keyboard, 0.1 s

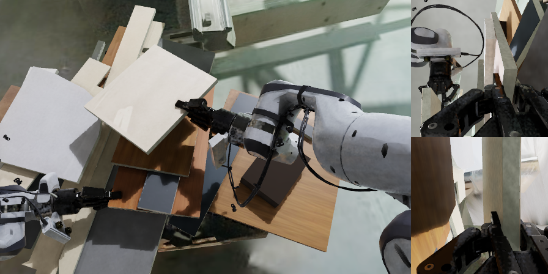R -71 736 411, -88 15 46, -12 -99 10, 19. L -256 852 177, 99 3 11, -2 99 -15, 14. Camera 913, 0 92 40, 100 0 0

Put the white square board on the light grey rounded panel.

R> a14 f1 x19 L> x14
